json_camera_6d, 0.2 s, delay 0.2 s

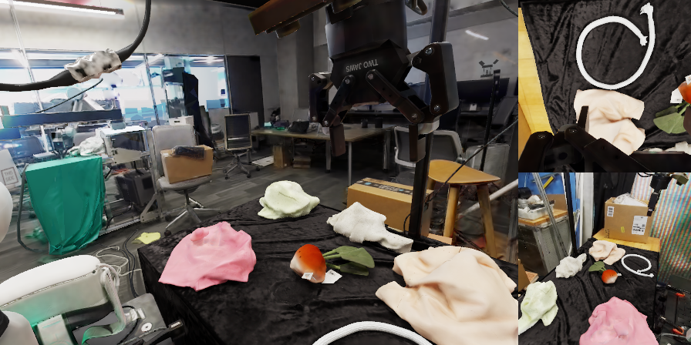R 131 -17 294, 18 95 27, -61 -11 78, 88. Camera 423, -8 -95 -29
{"arm": {"position": [0.131, -0.017, 0.294], "rotation": [-0.770, 0.306, -0.560, -0.613, -0.109, 0.783], "gripper": 0.088}}

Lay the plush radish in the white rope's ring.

{"arm": {"position": [0.143, 0.010, 0.368], "rotation": [-0.852, 0.266, -0.451, -0.503, -0.175, 0.847], "gripper": 0.058}}
